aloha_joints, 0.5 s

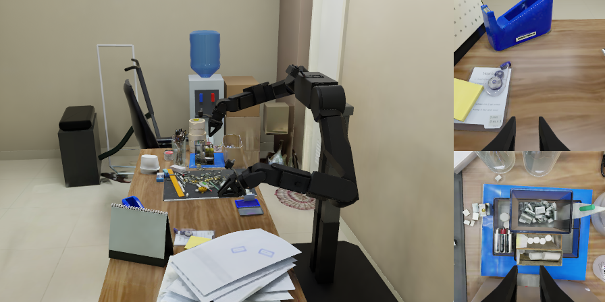R joints -42 63 55 -106 -70 -38 64, 441 -358 157, 37 0 -93, 2 -100 1, 19. L joints -2 -34 -6 110 32 14 -42, 434 326 135, 86 -3 -50, -3 -100 1, 20. Camera 533 1733 824, -8 -94 -34, -100 9 0
[-0.032, -0.592, -0.113, 1.928, 0.554, 0.245, -0.732, 0.20, -0.727, 1.099, 0.961, -1.857, -1.229, -0.658, 1.118, 0.19]

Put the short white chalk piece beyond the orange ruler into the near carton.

[-0.032, -0.592, -0.113, 1.928, 0.554, 0.245, -0.732, 0.20, -0.673, 1.108, 0.958, -1.792, -1.260, -0.611, 1.065, 0.06]
